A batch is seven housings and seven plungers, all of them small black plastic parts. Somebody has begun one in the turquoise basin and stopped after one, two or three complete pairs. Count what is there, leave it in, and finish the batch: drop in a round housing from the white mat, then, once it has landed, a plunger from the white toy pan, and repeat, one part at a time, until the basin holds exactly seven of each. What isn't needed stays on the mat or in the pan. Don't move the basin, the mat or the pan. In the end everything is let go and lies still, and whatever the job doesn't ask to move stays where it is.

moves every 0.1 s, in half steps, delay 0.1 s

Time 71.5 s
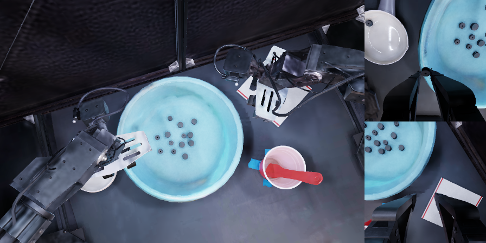C579 R540653298477597505466497406029 L469659261495600499593505537012

L521496507
L513492506
L513492506
L513492506
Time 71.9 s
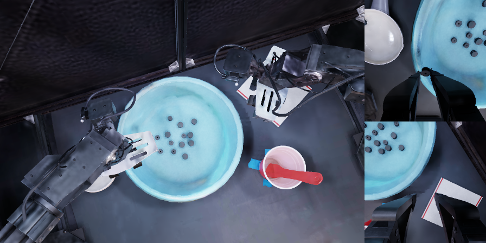C579 R540653298477597505466497406029 L471660261495600499593505537012

L511492506
L509494503
L506496502
hold
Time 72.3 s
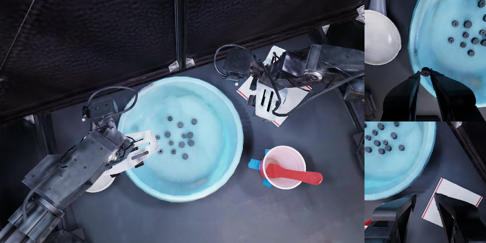C579 R540653298477597505466497406029 L472659261496600500593504536012

hold
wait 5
L517504499500502500490
L534508499
L562526497501508498490
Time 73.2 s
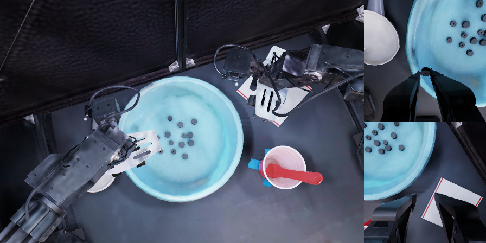C579 R540653298477597505466497406029 L474659262495600500593504536012

L582544500503512499490
L589570500503514499490
L587588499503516499490
L565588502503512497490
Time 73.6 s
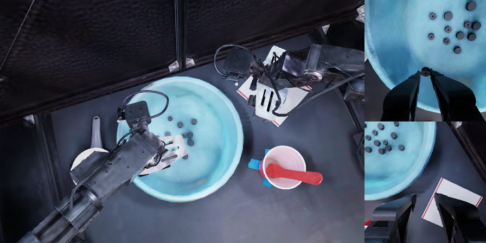C579 R540653298477597505466497406029 L488669261496600501596504529012

L546580502503510497490
L522560505
L504548501
L497528497
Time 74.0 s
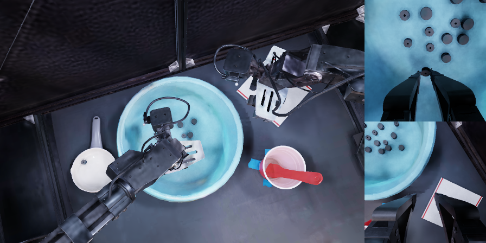C579 R540653298477597505466497406029 L496682262497600503597502523012

L494514494
L493504496499502502514
L494504494499502502511
L494504494499500502508
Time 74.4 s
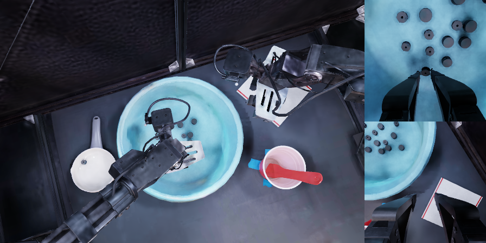C579 R540653298477597505466497406029 L496684262497600503597502523018

L494502494
L495500496
L496500499
L499482497
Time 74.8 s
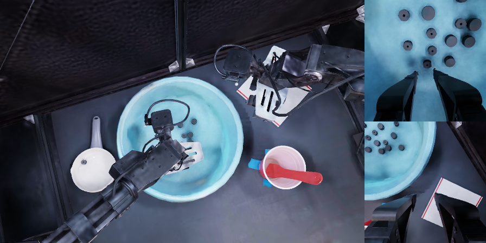C579 R540653298477597505466497406029 L495685261496600503597503523022

L498464499
L487430500
L481402506
L459384510
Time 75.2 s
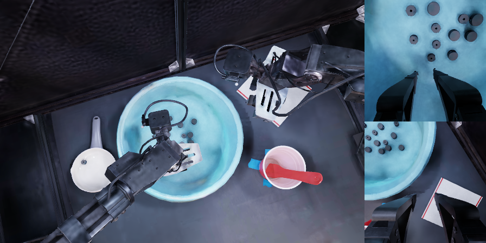C579 R540653298477597505466497406029 L493679260495600501597505523022

L439378512
L410394512
L393412511
L378446506
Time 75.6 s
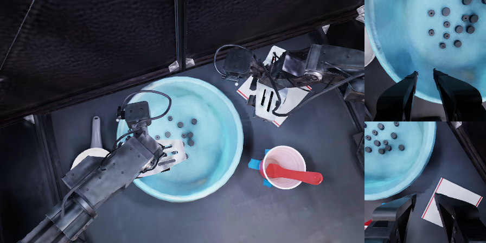C579 R540653298477597505466497406029 L482661260496600502598503522022

L374470500
L388486501
L403490500
L429494500
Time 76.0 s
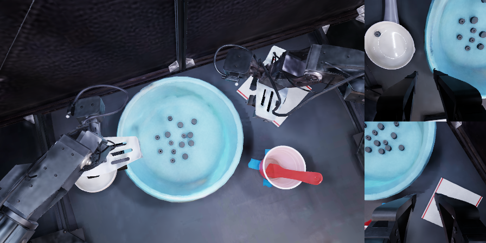C579 R540653298477597505466497406029 L462655261497600503597503523022

L446496499
L470500501
L485500501
L493500502
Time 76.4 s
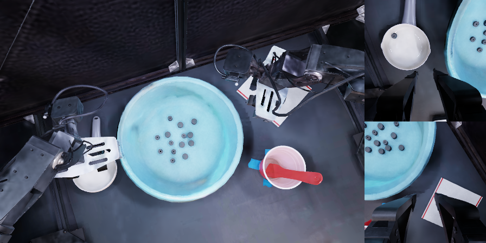C579 R540653298477597505466497406029 L454654260497600503597503523022

L495500503
L495500503
L495500503
L495500503
L497500503
hold
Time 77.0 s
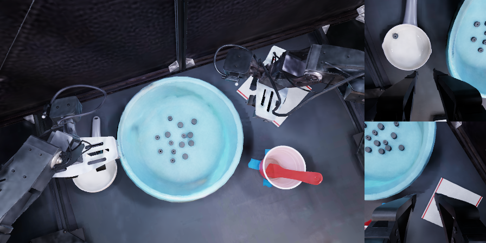C579 R540653298477597505466497406029 L454654260496600503597503523022

hold
hold
hold
hold
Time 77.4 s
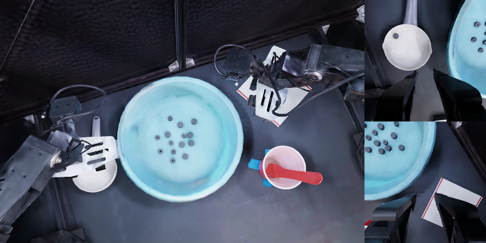C579 R540653298477597505466497406029 L453654260496600503597503523022

hold
hold
hold
hold
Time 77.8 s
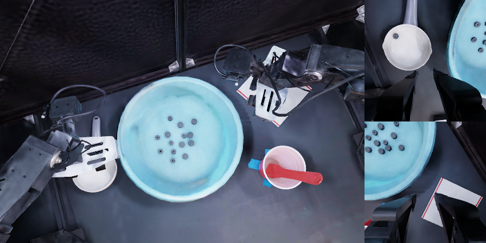C579 R540653298477597505466497406029 L453654260496600503597503523022

hold
hold
hold
hold
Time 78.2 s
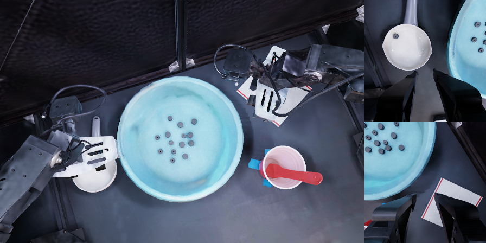C579 R540653298477597505466497406029 L453654260496600503597503523022

done
